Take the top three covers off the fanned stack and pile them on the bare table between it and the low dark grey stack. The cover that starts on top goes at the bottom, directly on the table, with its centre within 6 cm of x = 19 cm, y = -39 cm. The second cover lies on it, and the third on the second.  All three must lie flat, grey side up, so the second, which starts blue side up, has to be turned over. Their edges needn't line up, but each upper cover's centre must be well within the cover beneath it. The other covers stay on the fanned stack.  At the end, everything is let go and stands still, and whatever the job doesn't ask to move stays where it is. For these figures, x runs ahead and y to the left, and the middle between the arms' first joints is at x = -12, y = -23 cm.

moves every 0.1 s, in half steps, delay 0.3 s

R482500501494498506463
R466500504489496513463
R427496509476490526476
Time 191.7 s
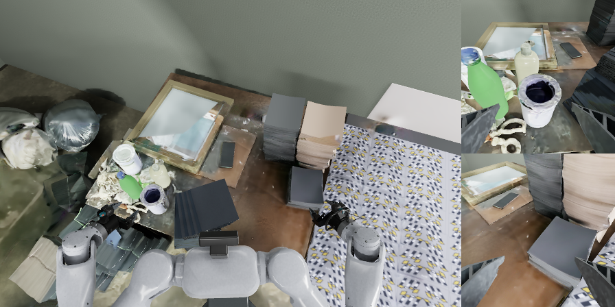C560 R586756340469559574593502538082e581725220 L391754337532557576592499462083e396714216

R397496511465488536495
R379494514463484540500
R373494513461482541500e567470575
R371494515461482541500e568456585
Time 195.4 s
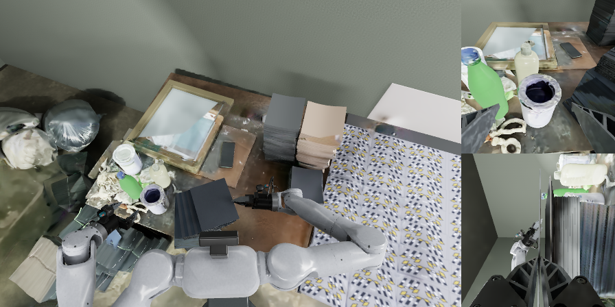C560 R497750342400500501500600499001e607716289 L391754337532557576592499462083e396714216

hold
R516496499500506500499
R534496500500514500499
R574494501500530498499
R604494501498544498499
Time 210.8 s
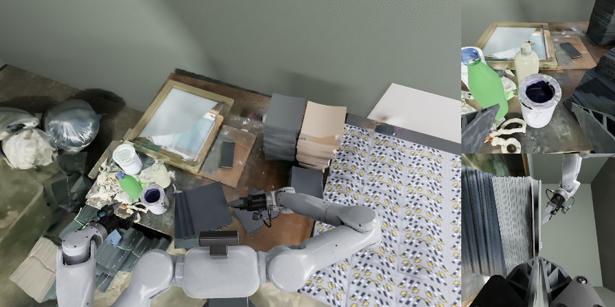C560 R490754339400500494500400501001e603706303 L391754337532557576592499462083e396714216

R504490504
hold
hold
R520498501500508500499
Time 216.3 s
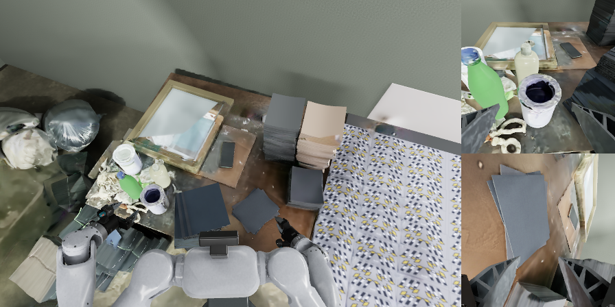C560 R547791333459555573473416548044e575724215 L391754337532557576592499462083e396714216

hold
hold
hold
hold
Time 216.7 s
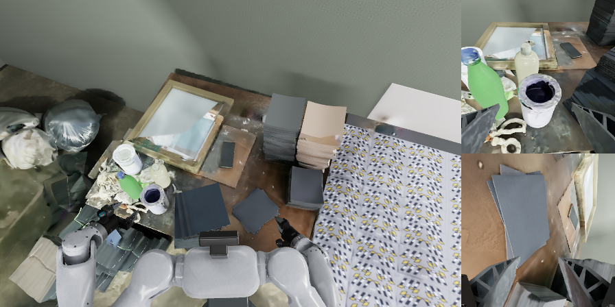C560 R547791333459555573473416548044e575724215 L391754337532557576592499462083e396714216

done
